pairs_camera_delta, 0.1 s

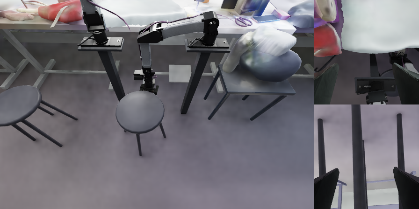R -67 -49 1039, 1 75 66, 99 9 -11, 87. L -329 -725 609, 0 6 100, 100 4 0, 87. Camera 1171, 1 -54 -84

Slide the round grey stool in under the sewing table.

R: position x=-7 y=+9 z=+5 rotation rx=-2.0 ry=-0.8 rz=+1.6 | L: position x=+0 y=+0 z=+0
